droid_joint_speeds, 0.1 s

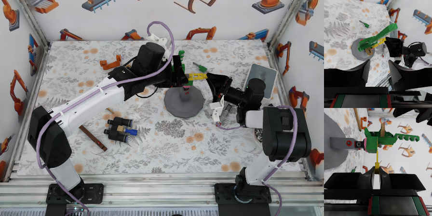R joints -2 95 33 59 -64 -92, 399 -190 183, 48 88 -4, 1 3 100, 14. L joints -45 98 89 -22 0 -35, 341 -66 251, 59 -62 -52, -35 -78 52, 59. Camera -177 -3 948, 50 -1 -87, 0 -100 1

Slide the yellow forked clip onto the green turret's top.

[0.06, 0.00, 0.00, 0.00, 0.06, 0.01, 1.00, 0.00, 0.00, 0.00, 0.00, 0.00, 0.00, 0.35]
